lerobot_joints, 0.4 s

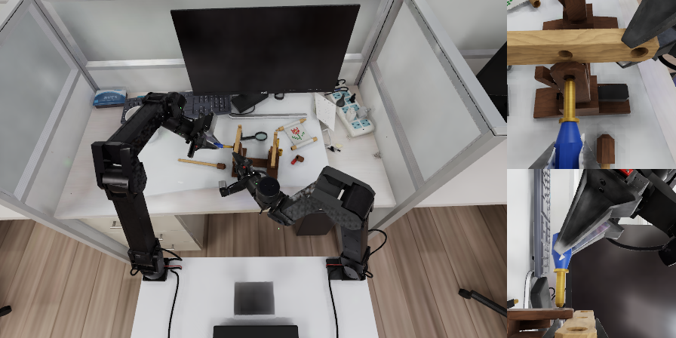R joints 57 109 38 75 24 -95, 315 55 118, 83 55 5, -6 0 100, 22. L joints -7 112 96 -70 49 89, 370 123 105, -9 -76 -65, -99 12 -1, 18. Camera -140 -10 833, 50 1 -87, 0 -100 -1
{"right_j1.pos": 57.5, "right_j2.pos": 109.0, "right_j3.pos": 38.5, "right_j4.pos": 75.2, "right_j5.pos": 23.9, "right_j6.pos": -94.9, "right_grip.pos": 25, "left_j1.pos": -6.6, "left_j2.pos": 112.4, "left_j3.pos": 96.2, "left_j4.pos": -69.7, "left_j5.pos": 48.5, "left_j6.pos": 88.9, "left_grip.pos": 20}

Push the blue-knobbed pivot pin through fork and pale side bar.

{"right_j1.pos": 57.4, "right_j2.pos": 110.9, "right_j3.pos": 38.2, "right_j4.pos": 77.1, "right_j5.pos": 24.1, "right_j6.pos": -95.0, "right_grip.pos": 11, "left_j1.pos": -6.9, "left_j2.pos": 112.2, "left_j3.pos": 96.0, "left_j4.pos": -69.1, "left_j5.pos": 48.5, "left_j6.pos": 88.4, "left_grip.pos": 5}
